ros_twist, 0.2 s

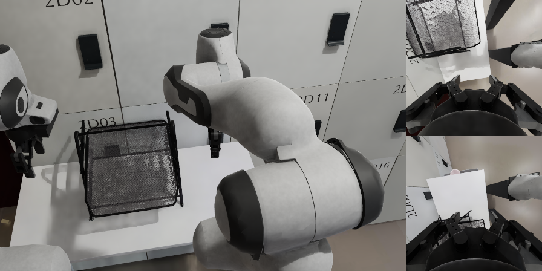R 327 -231 297, -3 -1 -100, -99 16 2, 76. L 332 232 307, 1 1 -100, -98 17 -1, 77. Camera -447 -60 1063, 72 -13 -68, -18 -98 0

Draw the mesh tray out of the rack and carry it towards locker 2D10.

right_twist: {linear: {x: -0.011, y: 0.063, z: -0.028}, angular: {x: 0.00, y: 0.04, z: -0.65}}
right_gripper: {position: 0.071}
left_twist: {linear: {x: -0.017, y: -0.058, z: -0.034}, angular: {x: -0.02, y: 0.04, z: -0.65}}
left_gripper: {position: 0.072}
